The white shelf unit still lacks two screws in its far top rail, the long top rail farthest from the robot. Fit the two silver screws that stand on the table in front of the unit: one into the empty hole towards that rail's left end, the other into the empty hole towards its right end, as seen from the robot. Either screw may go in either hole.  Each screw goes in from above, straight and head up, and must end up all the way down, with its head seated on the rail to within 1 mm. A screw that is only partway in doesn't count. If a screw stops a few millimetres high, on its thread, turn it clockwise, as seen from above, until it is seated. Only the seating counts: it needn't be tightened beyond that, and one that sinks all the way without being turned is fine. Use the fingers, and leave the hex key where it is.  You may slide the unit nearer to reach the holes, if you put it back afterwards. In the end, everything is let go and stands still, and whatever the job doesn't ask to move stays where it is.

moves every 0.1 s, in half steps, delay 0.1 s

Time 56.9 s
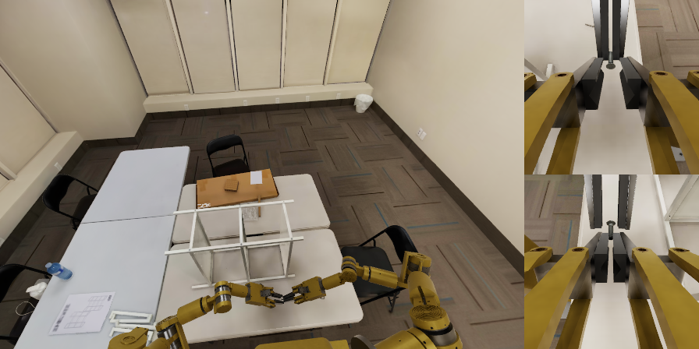C545 R520820336429570495492499600004e654748331 L515820336570571505508499400017e391770299

L500500500500500500482
L500500500500500500492
hold
hold
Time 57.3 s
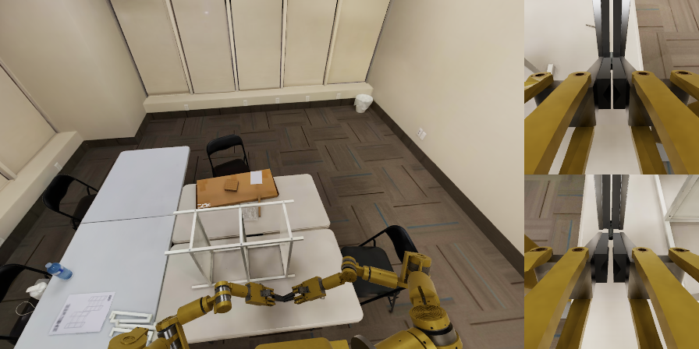C545 R520820336429570495492499600004e654748331 L515820336570571506508499400001e392770299

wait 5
R500500500500500500515
R500500500500500500515
R500500500500500500512
hold
hold
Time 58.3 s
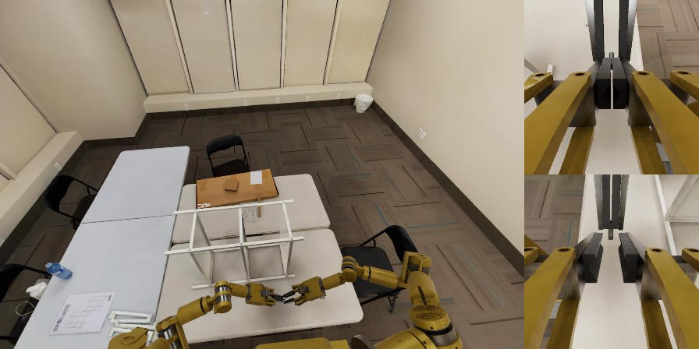C545 R520820336429570495492499600017e654748331 L515820336570571506508499400001e391770299

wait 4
L480480500
L462458499
L448430506513508509499
L444410508524516520499
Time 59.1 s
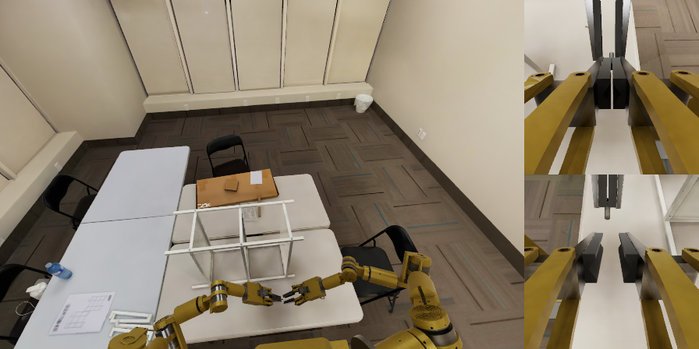C545 R520820336429570495492499600017e655748331 L510814335569572505507501400001e389768301

R509492500 L449392519528520518499
R519482503 L449384523527522516499
R531470506 L449382527525520517499
R540462506 L450382529524520515499
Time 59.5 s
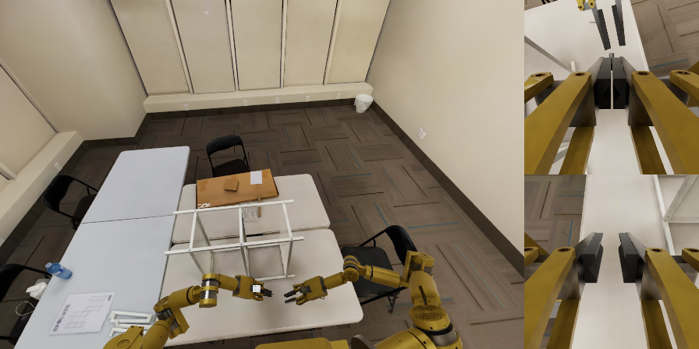C545 R522817336428570495492499600017e657745332 L498793337559580508490517402001e389756316

R545460508 L449380534524522514499
R545460508 L448382535524520514499
R541464508 L447382537524520514499e516406556
R536470508 L447386537524520514499e512406547
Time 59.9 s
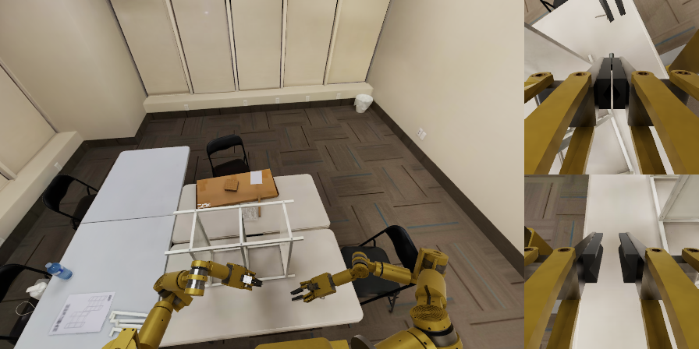C545 R530809336428570495492499600017e665738332 L486770342551585513472530409001e391736331

R527476507e524462505 L446386535523520512499
R520484506e516468506 L440388542525520513499
R509492505 L436394548526520515499
R503498503 L433400552524520515499
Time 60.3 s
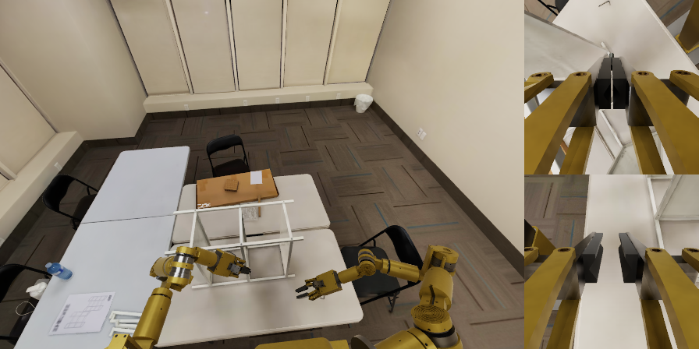C545 R535804338429570495492499600017e670732332 L473749349544588519453540421001e390717339

L429408562524518515499
L429416571525518517499
L426432579526518519499
Re498486510 L426442584526518519499
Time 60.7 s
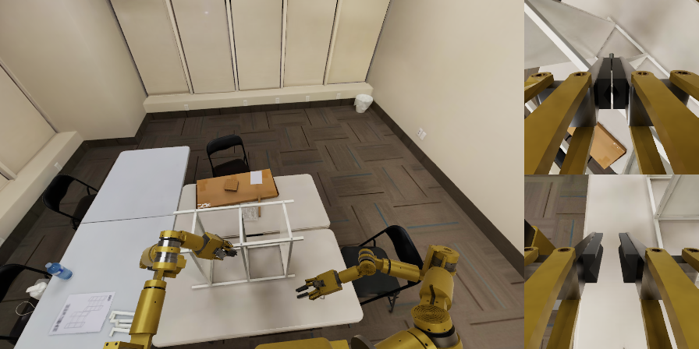C545 R535804338429570495493499600017e670731332 L458731363536589529436546439001e385701341

Re498484510 L423456592524516520499
L423466596522516521499
L423476596521516523499
L423482596521514523499
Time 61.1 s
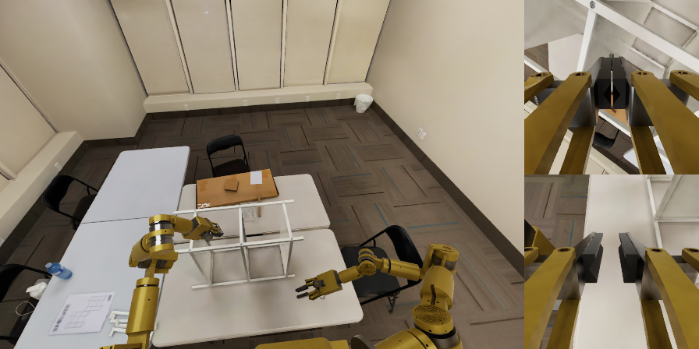C545 R535804338428570495492498600017e670730333 L443723382527587540420544459001e379694340

L422490599520514526499
L422496599520514526499
L424502595519516527499
Re498486510 L421506597518516529499
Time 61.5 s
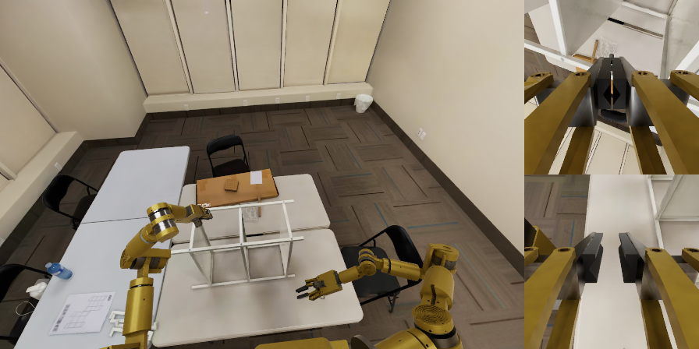C545 R535804337429570495492499600017e670729333 L427720403517584552408532477001e373692338

Re498484510 L419514598517516532499
L418520596517518532499
L426532575512516532499
L433542561509516531499
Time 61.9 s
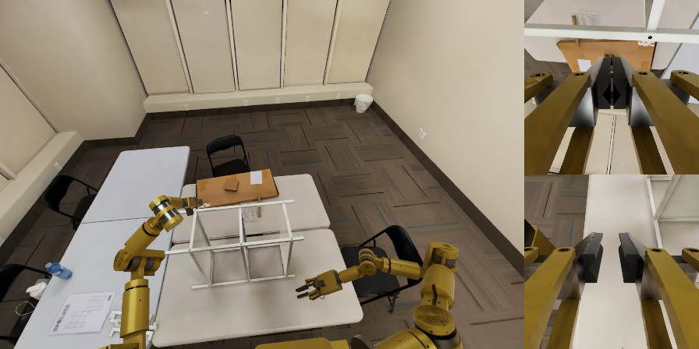C545 R535804338429570495492498600017e670727334 L412722424506579561401511495002e368694336

L456544529504510518499
L472546502
L489526496
Re497490508 L495510498
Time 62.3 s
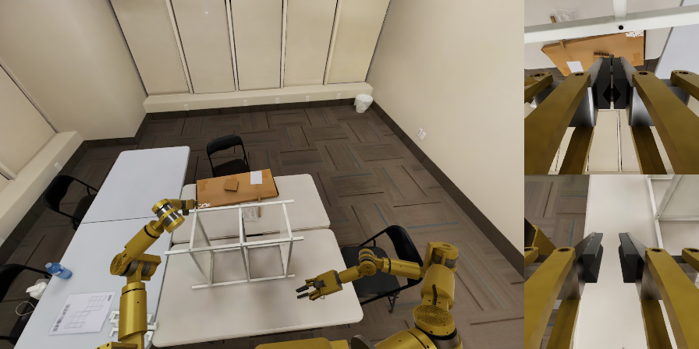C545 R536804337429570495492498600017e670727334 L404730429501578563400500501002e364699335

Re497490508
hold
hold
hold
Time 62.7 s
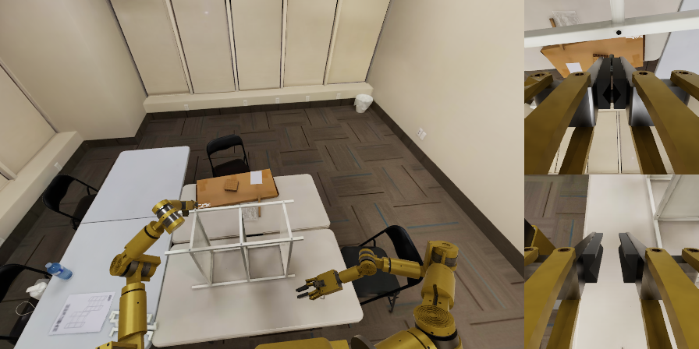C545 R536804338429570495492498600017e670726334 L404731429500578563400500501002e364699334

hold
hold
L497510497
L490520493
L490520493
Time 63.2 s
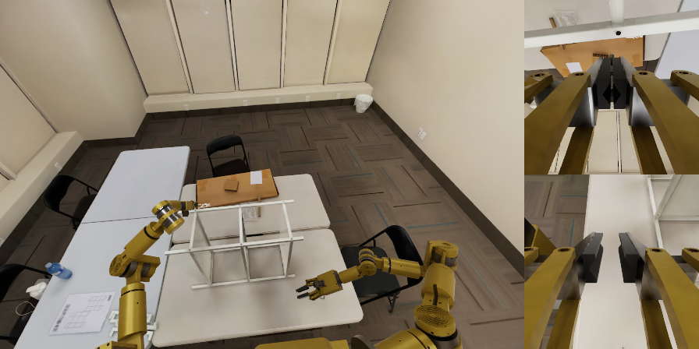C545 R536804337429570495492498600017e670726335 L403732429500578563400500501002e363700334

L493516494
L497508497
L497504499
hold
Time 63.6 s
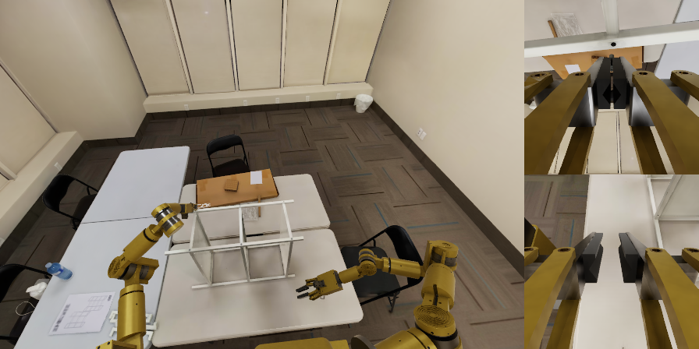C545 R536804337429570495492498600017e670726335 L402735428500578563400500501002e361702333

hold
L499502498
L499504498
L499504498
hold
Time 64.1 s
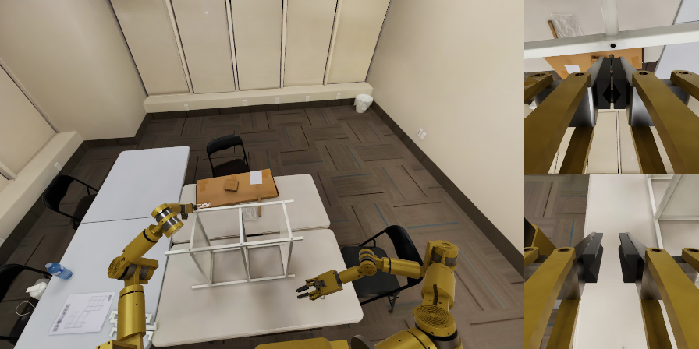C545 R536804337429570495492498600017e670726335 L402735428500578563400500501002e361702333

L497504499
L497504499
L497504499
L499504498
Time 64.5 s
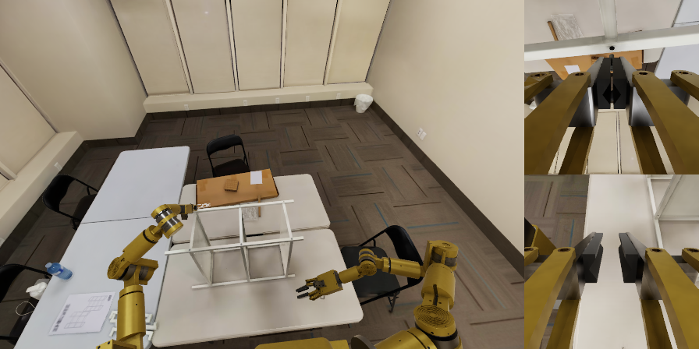C545 R536804337429570495492498600017e670726335 L402736427500578563400500501002e361703333

L499504498
L499504498
L498504496
L499504498
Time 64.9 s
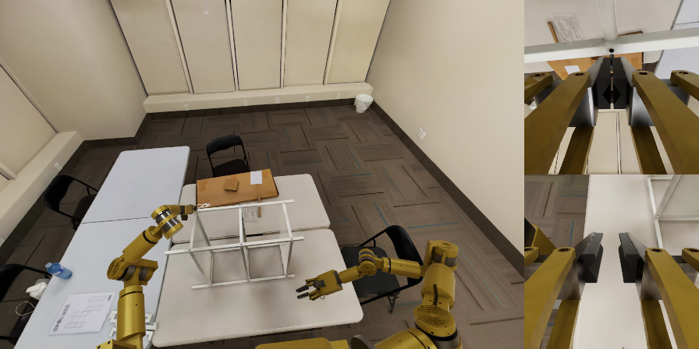C545 R536804337429570495492498600017e670726335 L401737427500578563400500501002e360704333

L499504498
L500506500
L498506501
L497506499
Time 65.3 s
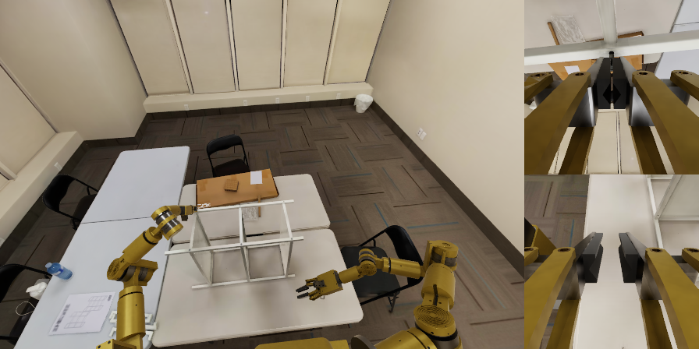C545 R536804337429570495492498600017e670726335 L401737427500578563400500501002e360704332

L500506500
L500504500
L500504500
L500506500
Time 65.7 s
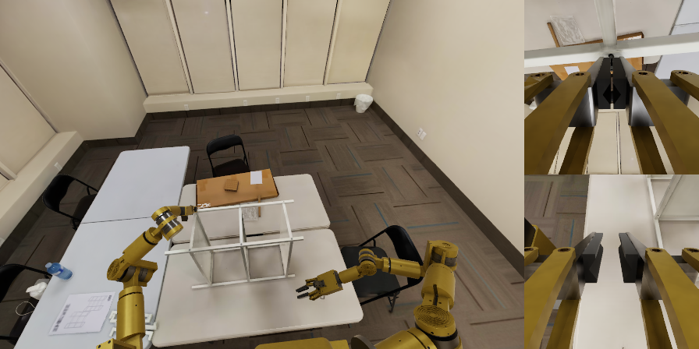C545 R536804337429570495492498600017e670726335 L401738427500578563400500501002e360705332

L499506498
hold
hold
hold
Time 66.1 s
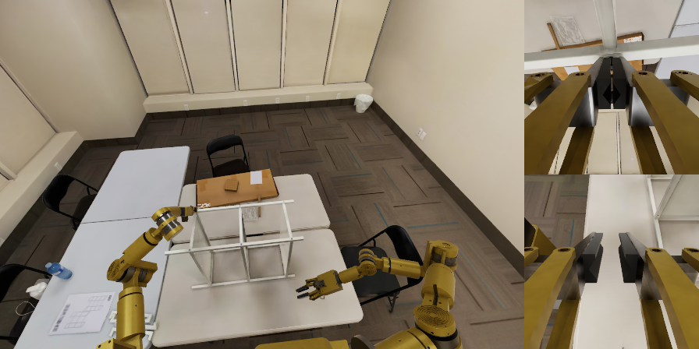C545 R536804337429570495492498600017e670726335 L401739427500578563400500501002e359705332

hold
L500500500500500500519
L500500500500500500519
L500500500500500500515
hold
